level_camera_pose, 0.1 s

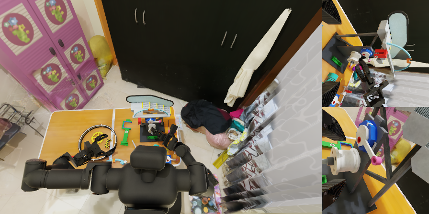R -23 1350 607, -53 50 68, 71 71 3, 79. L -316 1197 449, 74 28 61, 64 0 -77, 105. Camera 1521, 2 85 52, 100 -2 0
R494838402447550568571571503079 L421799362574528561564500423105

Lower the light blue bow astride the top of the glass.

R496836400447550568571570503079
